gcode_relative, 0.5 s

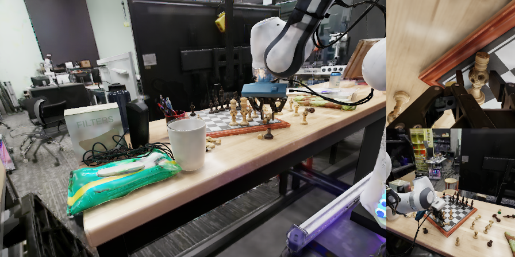R 397 -41 44, 13 -28 -95, 90 43 -1, 38. Camera -73 577 266, 82 -48 -32, -53 -85 -8

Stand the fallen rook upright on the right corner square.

G91 G1 X0.3 Y0.0 Z0.8 A0.1 B-0.3 C0.0 S38.4
